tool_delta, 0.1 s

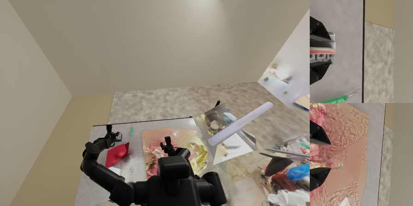R 77 1150 576, -19 66 72, 97 1 24, 46. L -451 1169 704, -7 71 70, 100 0 10, 43. Camera 1276, -1 71 71, 100 1 0

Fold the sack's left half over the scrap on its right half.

R494489515500500499499 L500500500500500500501
